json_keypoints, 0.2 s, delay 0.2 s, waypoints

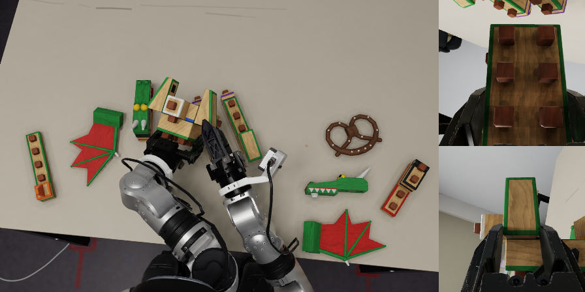R 352 11 220, 87 48 10, 24 -24 -94, 31. L 361 56 159, 81 -36 -46, 30 93 -20, 63. Camera 99 -30 919, 30 3 -95, 9 -100 0
{"right": {"points": [248.0, -46.8, 208.3, 346.3, 17.3, 244.0, 358.6, 4.8, 196.1]}, "left": {"points": [263.5, 99.0, 214.2, 373.3, 95.1, 150.4, 348.4, 17.2, 166.9]}}

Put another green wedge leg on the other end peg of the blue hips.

{"right": {"points": [247.4, -46.2, 208.3, 344.1, 20.5, 249.0, 359.3, 4.2, 187.8]}, "left": {"points": [263.7, 99.2, 213.6, 367.3, 74.8, 154.2, 354.0, 35.3, 162.5]}}
